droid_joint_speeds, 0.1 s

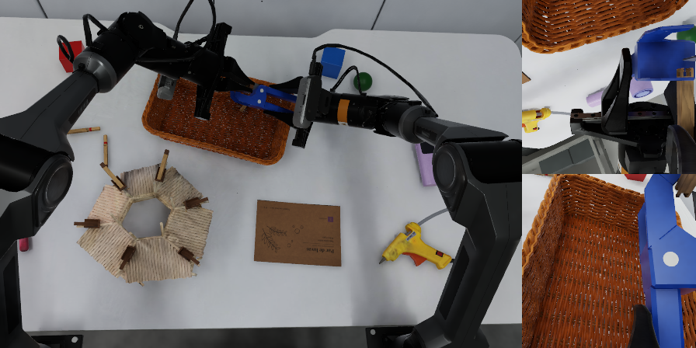R joints 3 125 -71 -85 -52 19, 457 -83 135, 36 84 -41, 91 -22 36, 42. L joints -22 127 -105 -52 58 -63, 441 -24 207, 6 -77 -64, 91 -23 35, 6. Camera 3 7 862, 38 -8 -92, -2 -100 7

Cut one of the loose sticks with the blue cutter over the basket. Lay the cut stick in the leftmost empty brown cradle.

[-0.19, -0.20, 0.40, 0.36, 0.10, -0.11, 0.59, -0.06, -0.13, 0.25, -0.02, -0.09, 0.50, 1.00]
